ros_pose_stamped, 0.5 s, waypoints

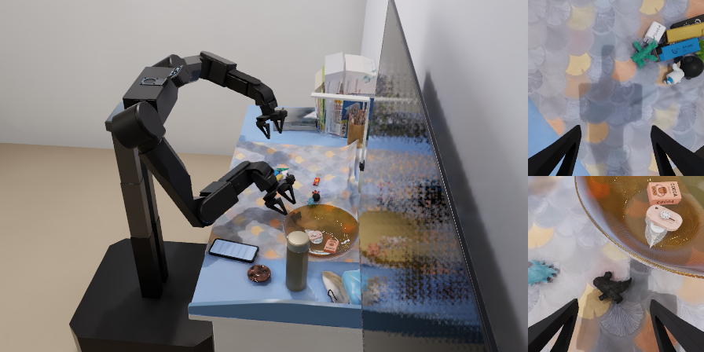R 478 -51 52, 65 -25 -72, -36 -93 -1, 72. L 389 357 129, 28 -24 -93, -65 -76 0, 68. Camera 534 -1550 1217, -8 82 -56, 100 10 0
right_pose: {position: {x: 0.4779, y: -0.0505, z: 0.0524}, orientation: {x: 0.911, y: -0.172, z: 0.369, w: 0.067}}
right_gripper: {position: 0.0724}
left_pose: {position: {x: 0.3886, y: 0.3573, z: 0.1295}, orientation: {x: 0.922, y: -0.340, z: 0.174, w: 0.066}}
left_gripper: {position: 0.0684}

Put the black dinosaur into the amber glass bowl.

right_pose: {position: {x: 0.5093, y: -0.0589, z: 0.0142}, orientation: {x: 0.912, y: -0.176, z: 0.364, w: 0.070}}
right_gripper: {position: 0.0737}
left_gripper: {position: 0.0689}
